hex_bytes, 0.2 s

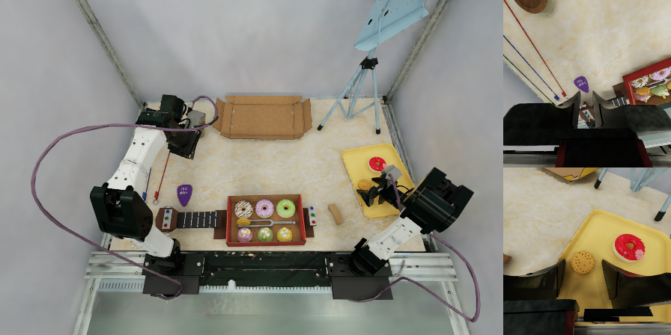R 400 937 448, -53 29 80, 82 -3 57, 76. L -250 771 494, 16 93 33, 91 0 -43, 24. Camera 960, -4 87 50, 100 4 0

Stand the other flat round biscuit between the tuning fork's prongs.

80E81480180080080041D800800800800800800BBF
